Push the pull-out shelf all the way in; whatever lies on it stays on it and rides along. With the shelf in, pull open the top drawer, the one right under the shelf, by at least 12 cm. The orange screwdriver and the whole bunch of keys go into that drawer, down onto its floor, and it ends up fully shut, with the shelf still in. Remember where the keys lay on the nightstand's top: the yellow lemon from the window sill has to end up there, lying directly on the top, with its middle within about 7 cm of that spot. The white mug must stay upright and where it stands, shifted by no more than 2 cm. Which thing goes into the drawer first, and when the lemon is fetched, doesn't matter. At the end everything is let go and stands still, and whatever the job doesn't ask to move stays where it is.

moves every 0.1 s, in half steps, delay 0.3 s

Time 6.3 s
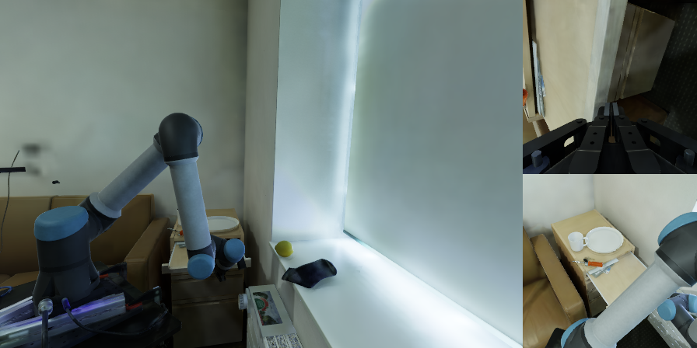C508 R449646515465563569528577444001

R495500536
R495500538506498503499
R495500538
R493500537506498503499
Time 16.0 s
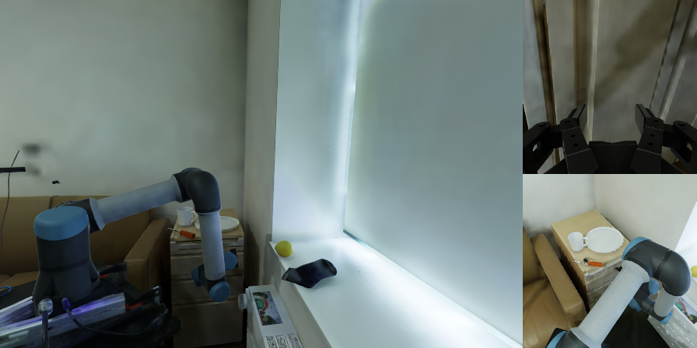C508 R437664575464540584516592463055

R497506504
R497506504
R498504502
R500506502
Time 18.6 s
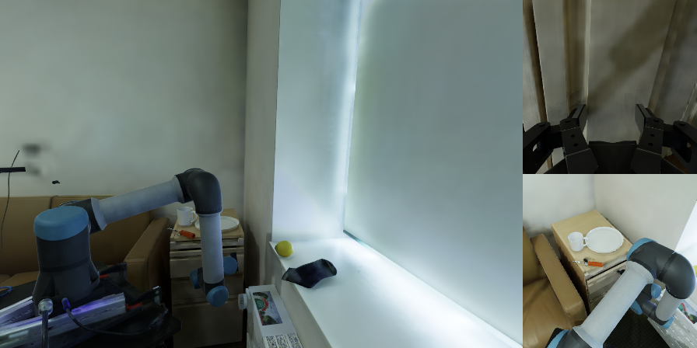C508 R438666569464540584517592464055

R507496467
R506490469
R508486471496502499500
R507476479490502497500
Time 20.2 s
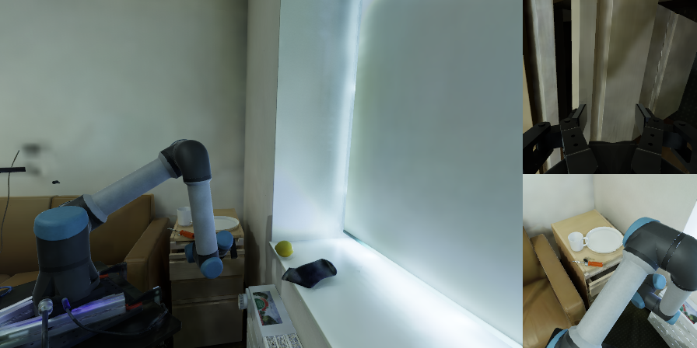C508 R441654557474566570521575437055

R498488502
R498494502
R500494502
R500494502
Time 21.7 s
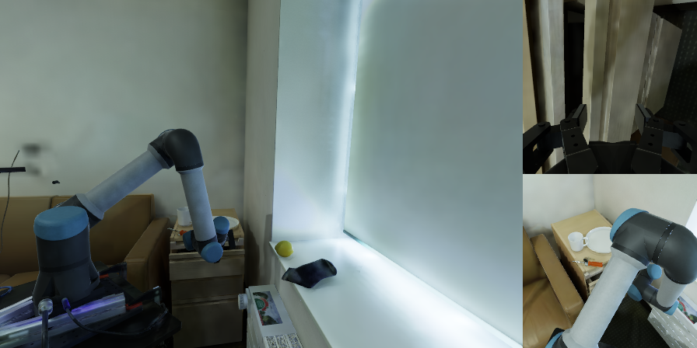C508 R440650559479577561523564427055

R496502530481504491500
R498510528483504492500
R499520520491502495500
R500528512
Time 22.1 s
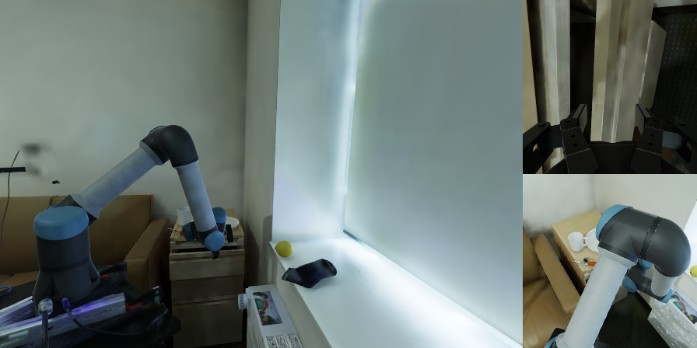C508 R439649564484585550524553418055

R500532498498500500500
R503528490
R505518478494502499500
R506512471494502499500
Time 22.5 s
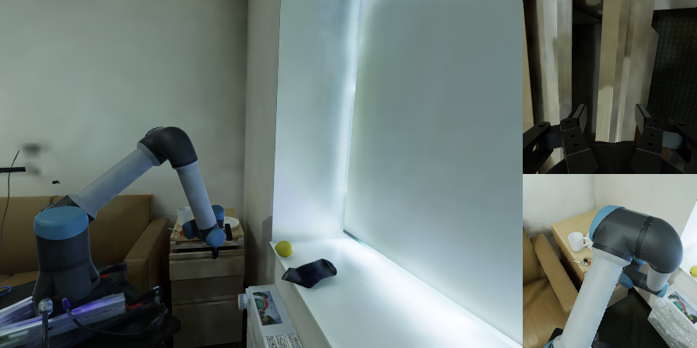C508 R438652568487588545525547415055

R505506464492502499500
R507504463492502499500
R509502463492502499500
R509502463492502499500
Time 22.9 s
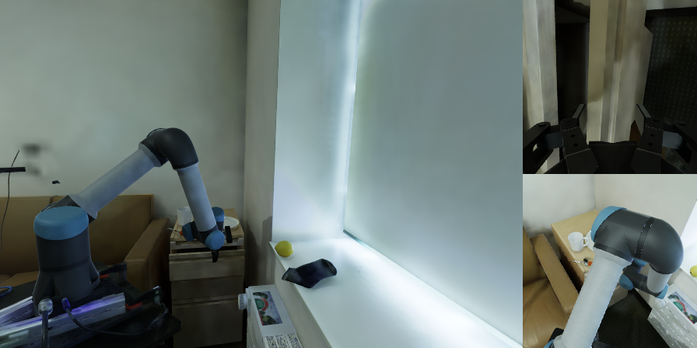C508 R439654565488589543524545414055

R509502463494502497500
R509502461492502497500
R509502461492502497500
R509502461492502499500
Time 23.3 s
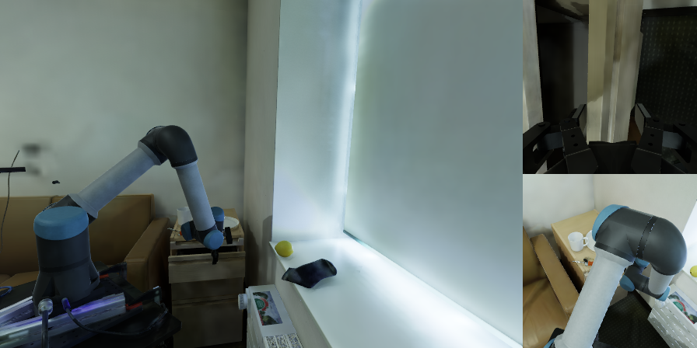C508 R440654559489591539524541412055

R509502463494504499500
R509502463494504499500
R509502461492502499500
R509502461492502499500
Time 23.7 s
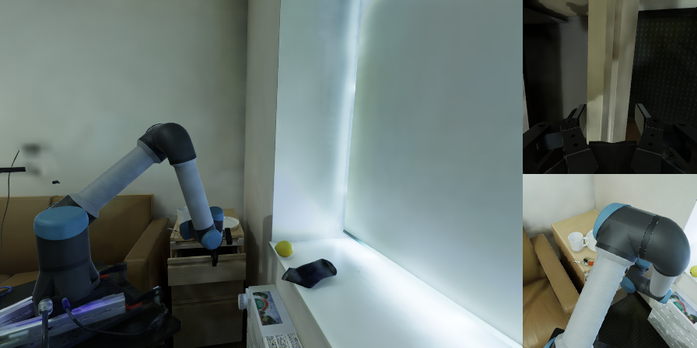C508 R441654553490593536523537410055

R509502461492502499500
R509500463492504497500
R509500461492502497500
R509500461492502497500
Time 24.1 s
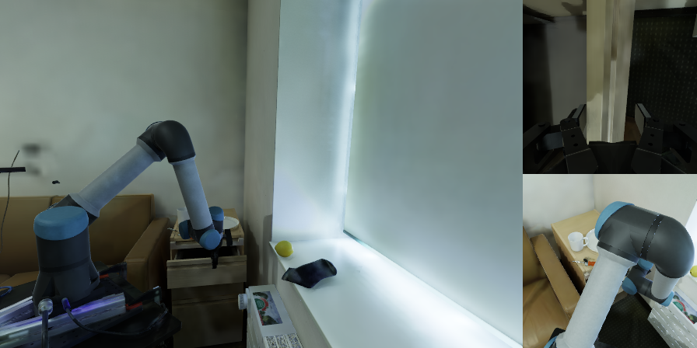C508 R442654547491594533523534409055

R509502461494502499500
R509500463492502499500
R509500463492502499500
R509500463492502499500
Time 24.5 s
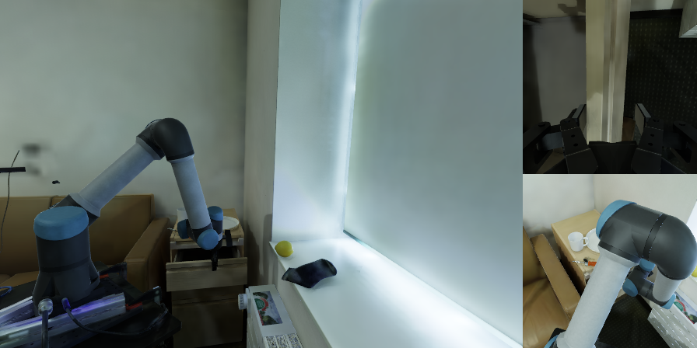C508 R443654541493596529522529407055

R509502461494504499500
R509502461494504499500
R509500461492502497500
R509500463492502497500
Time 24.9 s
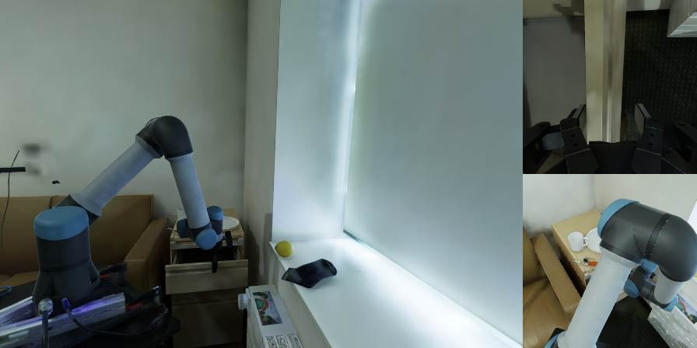C508 R444653536494597525521526406055

R509500463492502497500
R509500463492502499500
R509498467494502499500
R508496471494502499500
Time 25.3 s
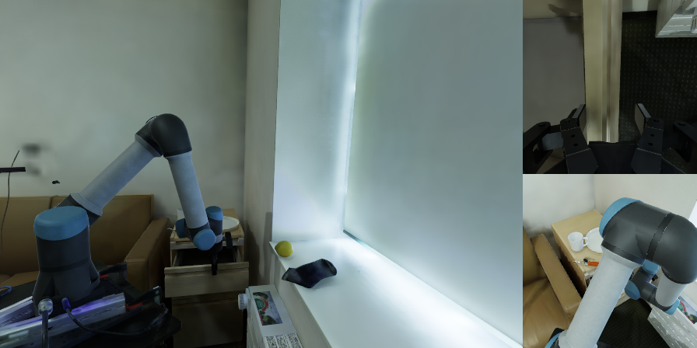C508 R445653529495598521520522404055

R504488488
R501480504494500497500
R501474510492500497500
R503470506488500496500
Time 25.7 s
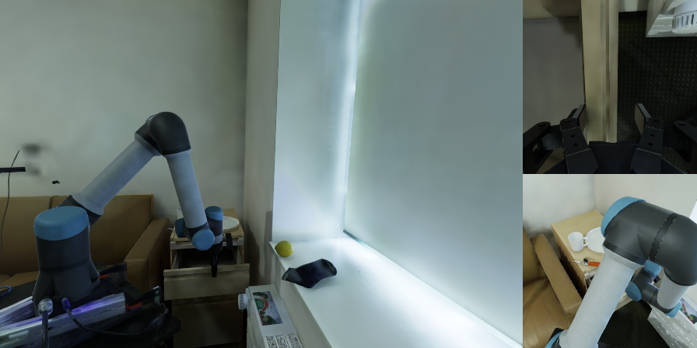C508 R446653524496598518519518404055

R504468503488502498500
R504466503488500498500
R501466504488500496500
R503466505488500496500
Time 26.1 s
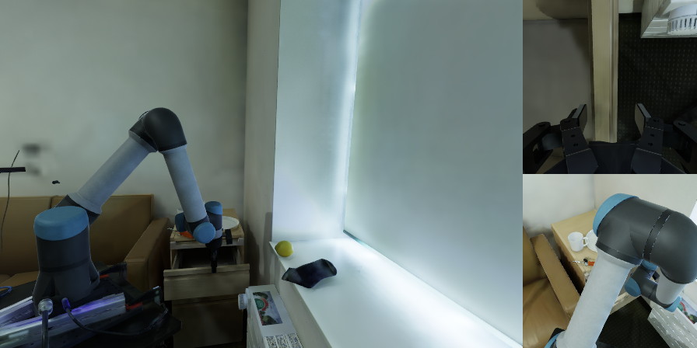C508 R446648525497599513519513403055

R503478505492500497500
R504490503
hold
hold
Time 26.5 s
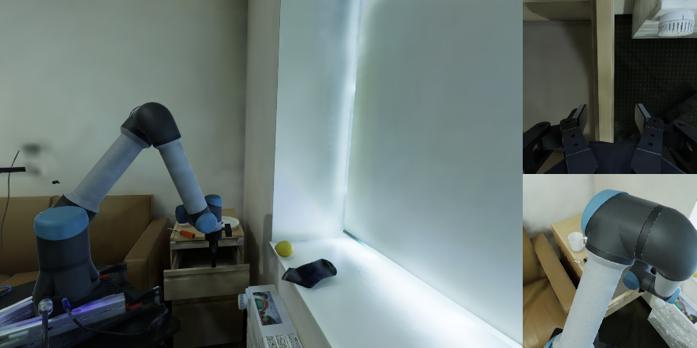C508 R446642526498600505519506402055

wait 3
R501498504500502500500
R496494516500506500500
R487488535500512500500
R478480554500518500500
R468472570498524502500
R458464581498528502500
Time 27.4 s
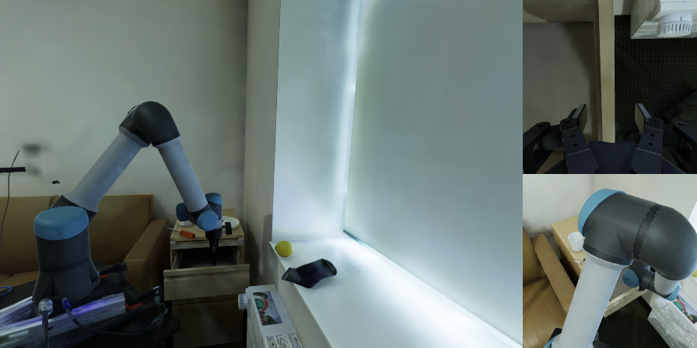C508 R445641527499600505517505402055

R449458592496532501500
R440452597498534502500
R430448599496536501500
R422446598498536500500
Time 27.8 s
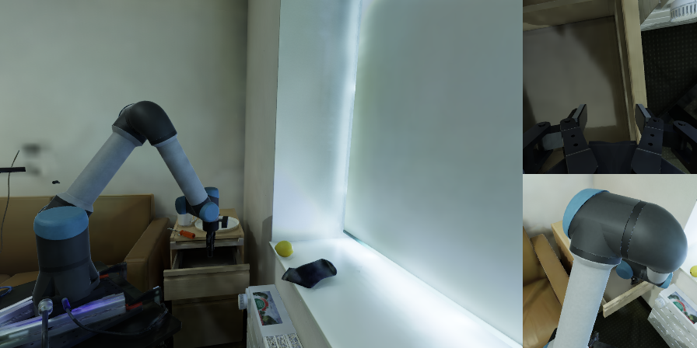C508 R439636540499600504502504400055

R414444597496536499500
R411442591498534500500
R410442582498534500500
R413446571498530500500
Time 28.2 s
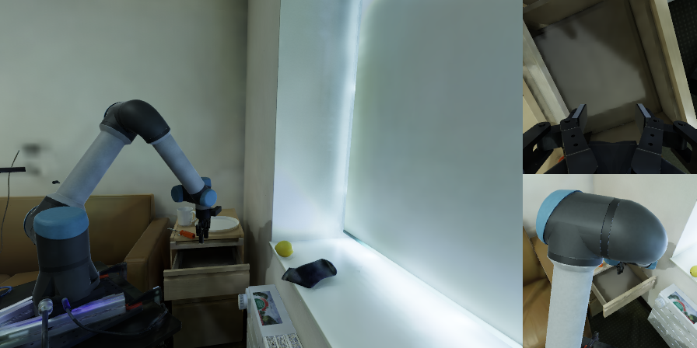C508 R426627558499600502480502402055

R421450560498528500500
R433458547498522500500
R449468533498518498500
R469480520500510498500
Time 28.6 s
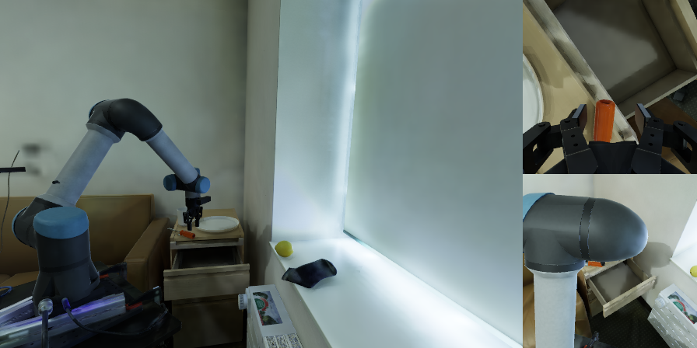C508 R410617572499600501461500408055

R487490508
R497496504
hold
hold
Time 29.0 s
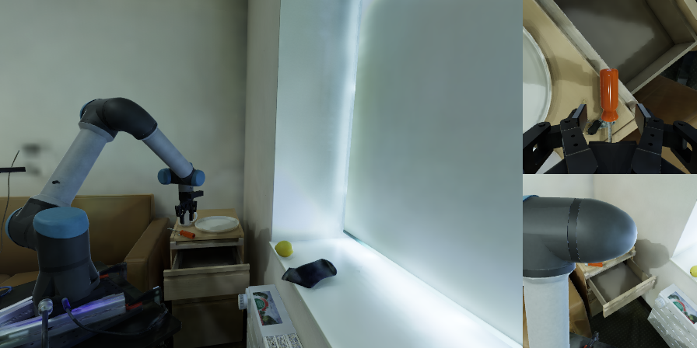C508 R402612578500600500452500412055

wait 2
R498510500
R498522500
R498532500
R498536500
R498536498
R498538498
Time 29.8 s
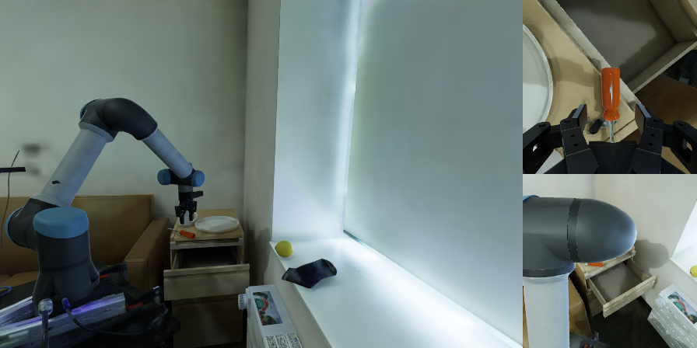C508 R401613578500600501452501412055

R496540497498498502500
R496540497
R496540497
R498538498
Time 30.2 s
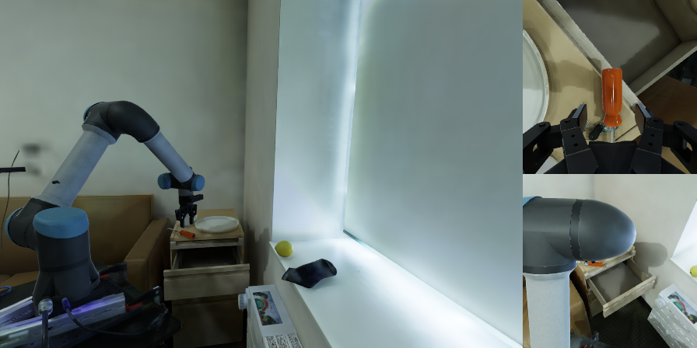C508 R401618579501600501452501412055

R499540496
R497540495
R497536495
R499530496
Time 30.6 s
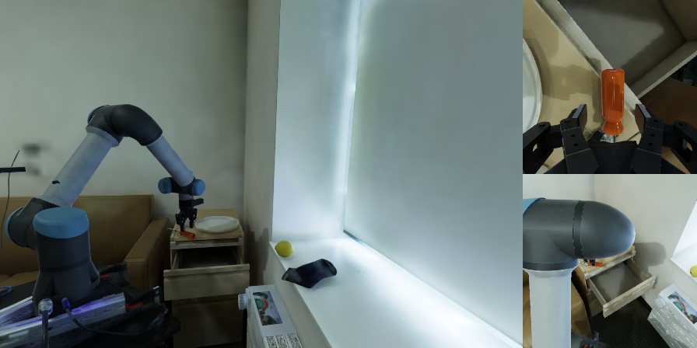C508 R401624579500600501452501412055

R499524494
R499522494
R499516494
R499512496
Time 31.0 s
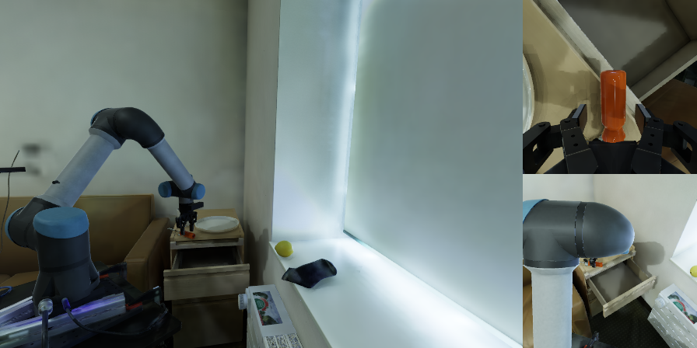C508 R401628579500600501453501412055

R499508496498500500460
R499506496498500500460
R499500496498500500460
R498496498500500502462
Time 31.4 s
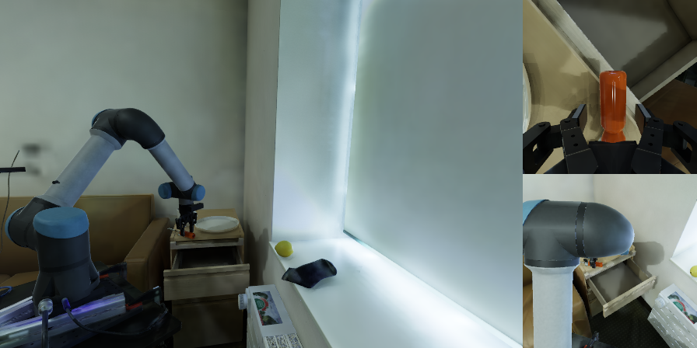C508 R401629579500600501453501412055

R500492498500500502473
R500488500500500500473
R502480500500500498473
R502472502
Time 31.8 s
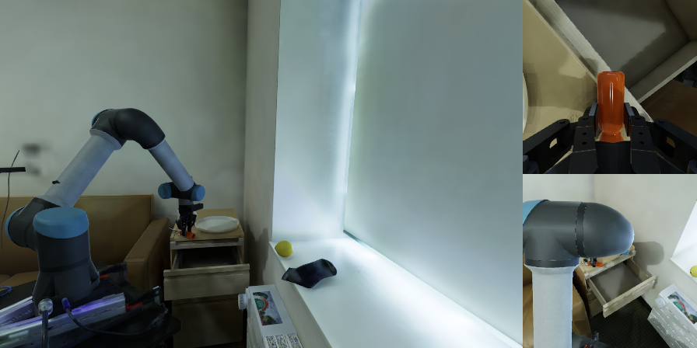C508 R401630579500600500453500412027

R502466502
R502464500
R502464502
R502464502
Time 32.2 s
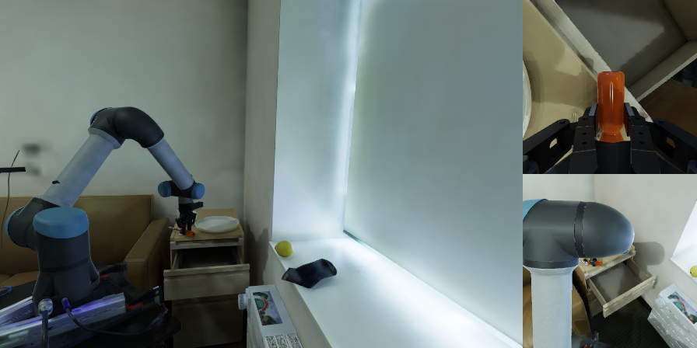C508 R401627578500600500453500412027

R503474505
R503482505
R503490505
R502492502
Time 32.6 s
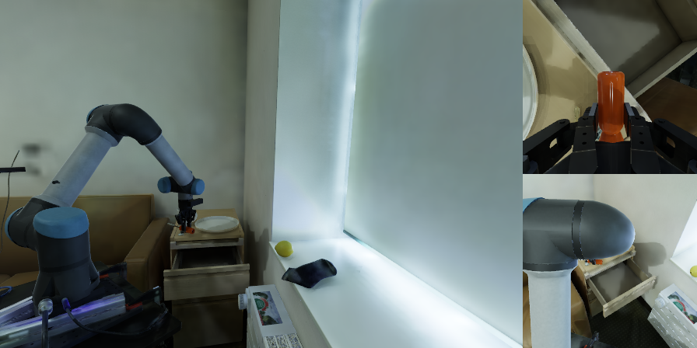C508 R401622578500600499453499412027

R502492502
R502494502
R502496502
hold
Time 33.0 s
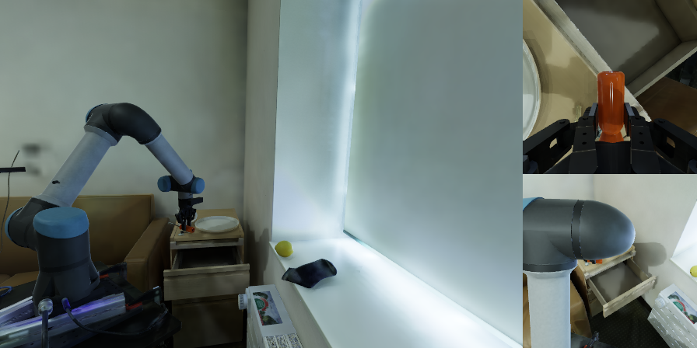C508 R401621578500600500453500412027

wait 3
R508502499500498500490
R533508493500492500490
R567516485500486500490
R601526474500478502490
R624534465500474502490
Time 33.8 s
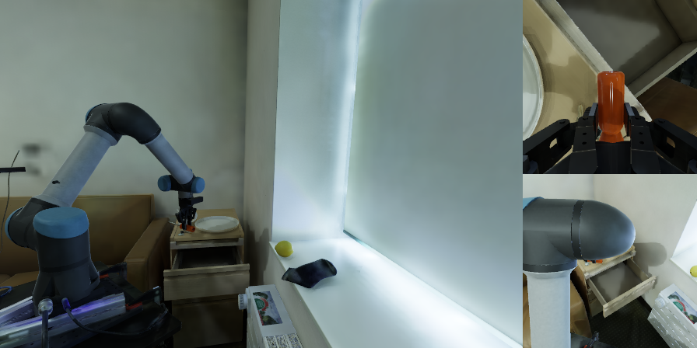C508 R401620579500600500453500412027

R640540453500468502490
R643542445500468500490
R640542439498466500490
R628540437498470500490
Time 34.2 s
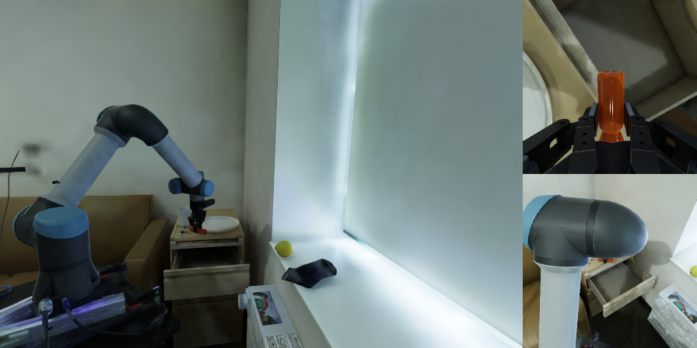C508 R420624574500600500466500406027

R611536441500474500490
R586530451500480502490
R553522467500486502490
R521516483498494502490
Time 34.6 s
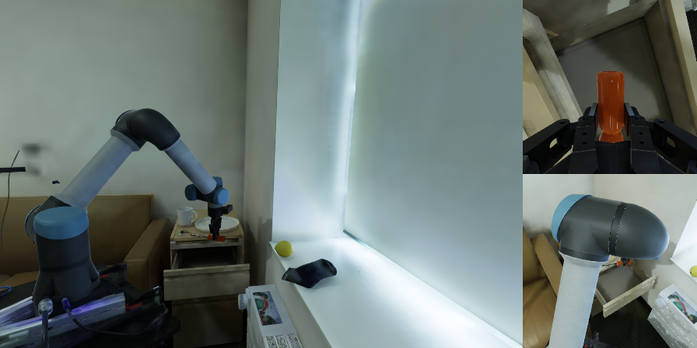C508 R442629565500600500484500401027

R503512492
R499512496
R498510498
R498510498
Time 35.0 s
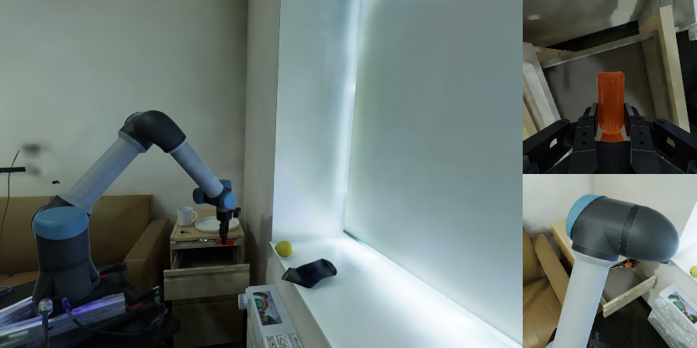C508 R454632558500600500493500400027

R498506498
R498504498
hold
hold
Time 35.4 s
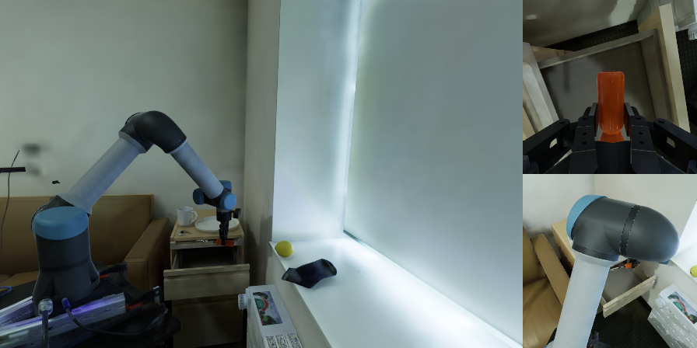C508 R453633558500600500493500400027

R502544502
R505634505
R502716500
R497702495
R495610495
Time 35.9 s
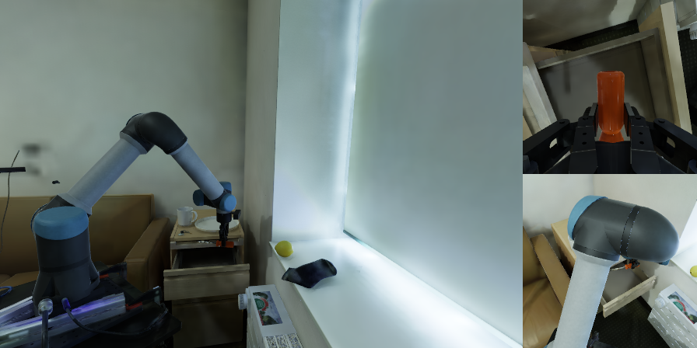C508 R453634558500600500493500400027

R500528500
R502498502
R502496502
R502496502
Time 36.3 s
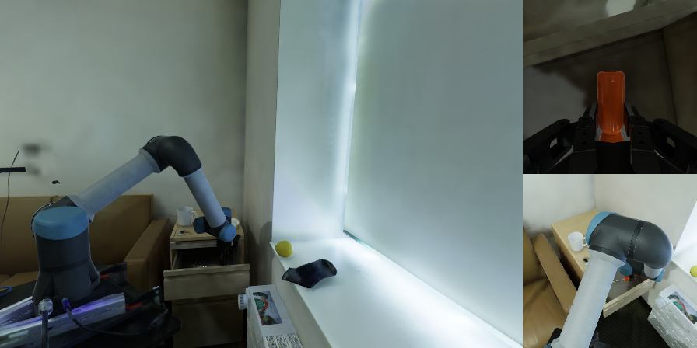C508 R453667557500600499493499400027

R502496502
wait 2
R502510502
R500520500
R500522500
R498520500
R498522500
R498522498
R498520498
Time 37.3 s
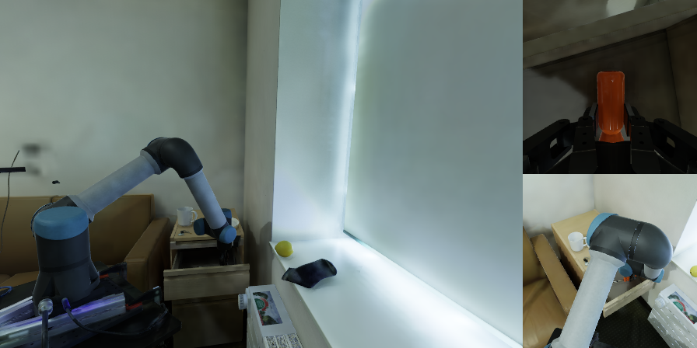C508 R454669558500600500493500400027

R498518498
R498516498500500500514
R498510498500500500514
R498506498500500500514
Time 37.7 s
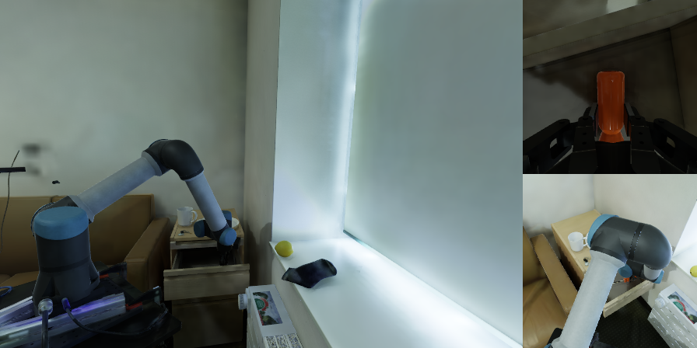C508 R454671558500600500493500400027

R496508497500500502508
R496508497
R496506497
hold
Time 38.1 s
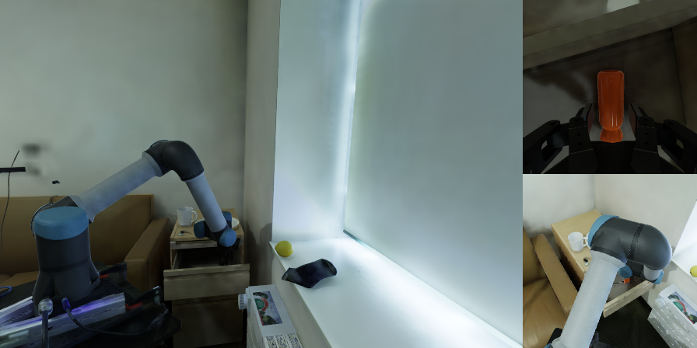C508 R454672558500600500493500400041

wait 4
R500490498
R500480498
R500472500
R502468502
R502466502
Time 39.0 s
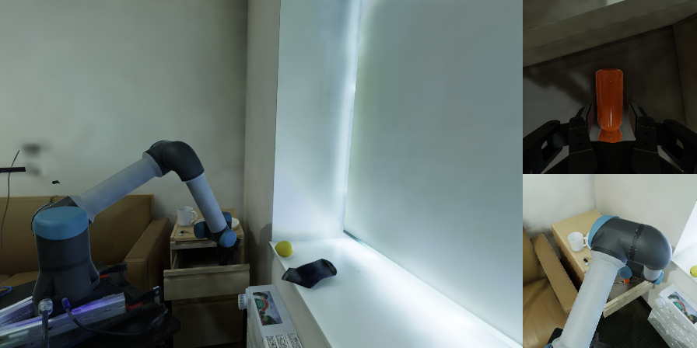C508 R453672558499600500493500400041

R502464502
R502474502
R502484502
R502492502
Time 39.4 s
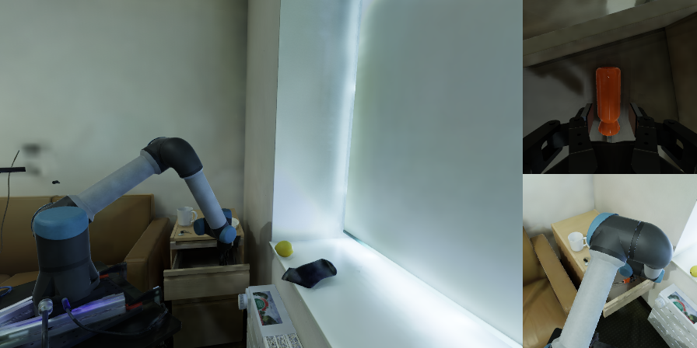C508 R453669557499600500493500400041

R502492502
R503492505
R503492505
R502494502
R502494502
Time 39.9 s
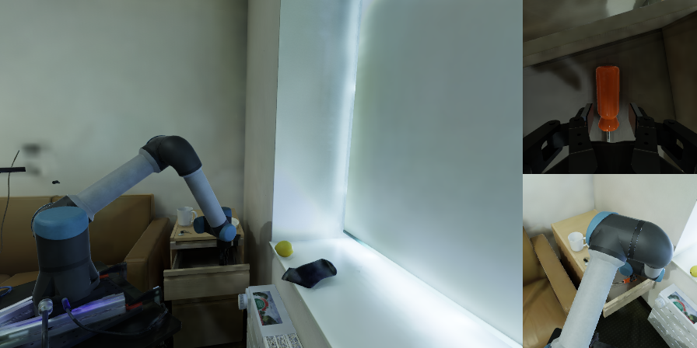C508 R453666557499600500493500400041

hold
hold
hold
hold
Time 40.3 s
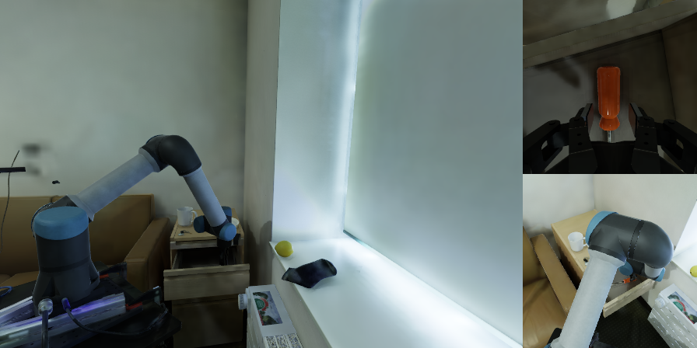C508 R453666558499600500493500400041

R504462503
R505380505
R502308502
R496318497
R495402495
R496474497
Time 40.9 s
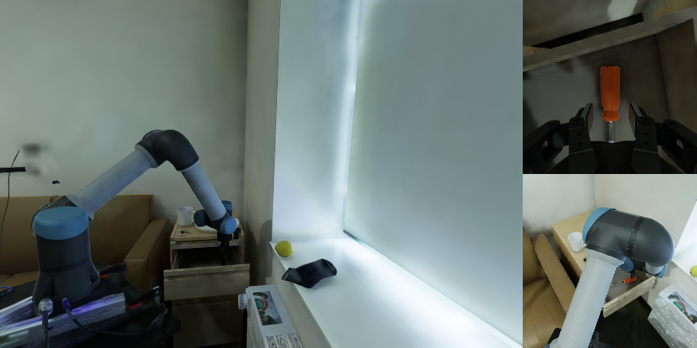C508 R454653558499600500493500400041

R496504497
R496506497
R496506497
R496504497
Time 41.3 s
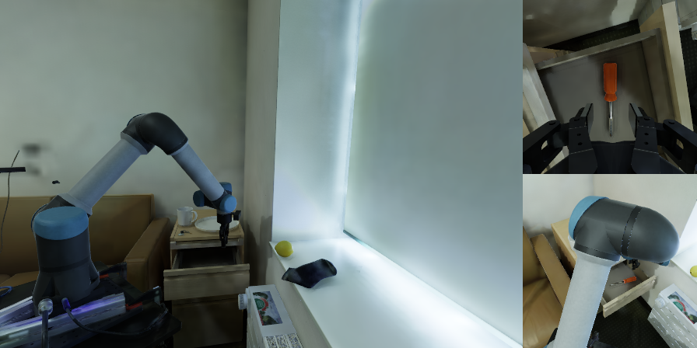C508 R454635558500600500493500400041

R498504498
R498504498
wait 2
R498500502
R489498509500506500500
R479494517500512500500
R468488528500520500500
R457480536500524500500
R448474543500530498500
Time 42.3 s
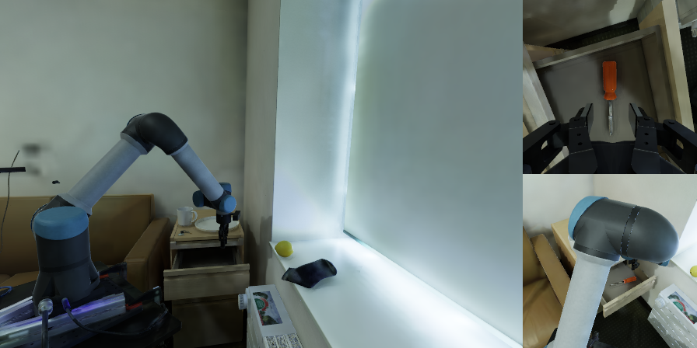C508 R452635558500600500491500400041

R439468548500534498500
R432466553500538498500
R424462554500540500500
R420460555502544498500
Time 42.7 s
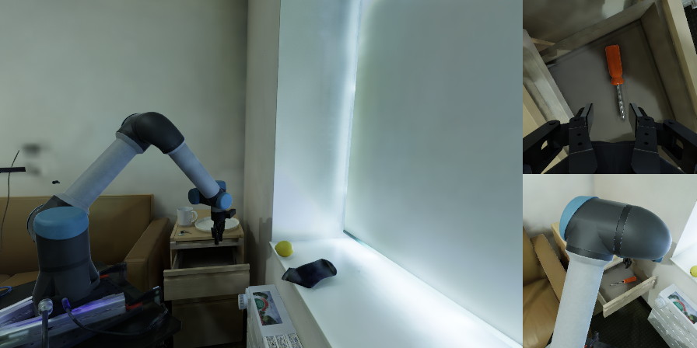C508 R444633564499600499475499403041

R416458555502546498500
R412458554502546498500
R408458550500544500500
R409458546500544500500
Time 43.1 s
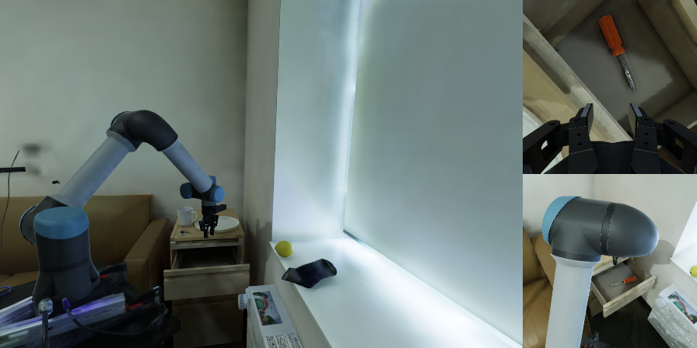C508 R430628573500600499451499413041

R411460542502544498500
R416462539502542498500
R419464533502538498500
R427466528500532500500
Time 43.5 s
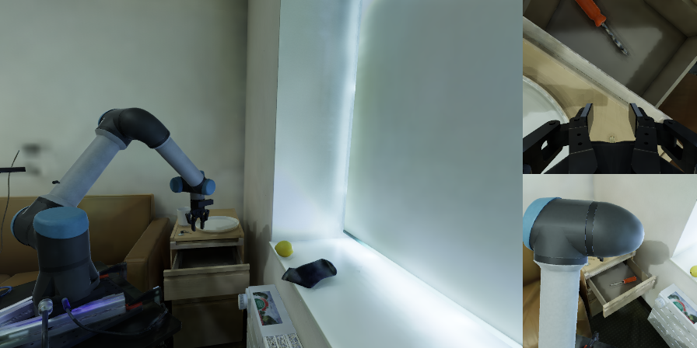C508 R413622581499600499428499430041

R436468523502528500500
R449472519502524500500
R460476515502518498500
R477484509500510498500
